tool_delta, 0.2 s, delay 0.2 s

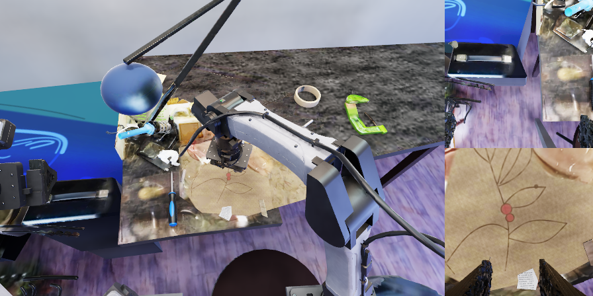R 21 609 332, 6 100 8, 95 -3 -32, 37. L -343 397 192, -9 82 57, 99 4 10, 94. Camera 709, 0 84 54, 100 0 0

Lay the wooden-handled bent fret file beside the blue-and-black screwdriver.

R563536498496509516501 L500500500
